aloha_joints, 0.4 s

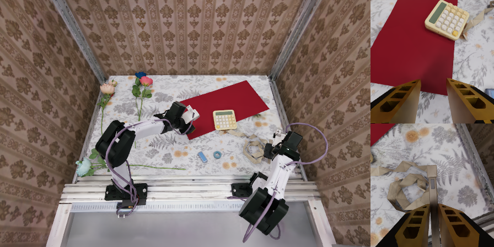R joints -38 45 29 -47 -9 -14, 169 -403 86, 45 -16 -88, -36 -93 -1, 12. L joints -43 102 62 -9 10 14, 330 -9 84, 37 -55 -75, -84 -54 -2, 40. Camera -175 7 948, 51 1 -86, 0 -100 -2
[-0.748, 1.773, 1.075, -0.163, 0.183, 0.245, 0.43, -0.667, 0.791, 0.510, -0.817, -0.159, -0.245, 0.13]

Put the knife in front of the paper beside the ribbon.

[-0.749, 1.773, 1.075, -0.163, 0.183, 0.245, 0.43, 0.149, 0.721, 0.448, -0.775, 0.086, 0.176, 0.00]
